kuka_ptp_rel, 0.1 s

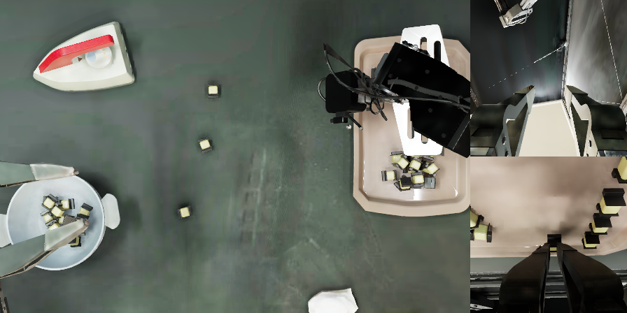R joints -41 25 14 -19 73 -30, 272 -263 25, -1 -46 -89, 100 -2 0, 12. L joints 36 -29 58 30 -53 -26, 148 130 367, 19 -93 33, 98 20 0, 42. Camera 145 7 861, 7 0 -100, -1 -100 0

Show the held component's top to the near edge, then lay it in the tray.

R: PTP_REL {A1 -0.05, A2 0.00, A3 0.01, A4 -0.01, A5 -0.03, A6 -0.03}
R: GRIP(0.0)
L: GRIP(42.0)
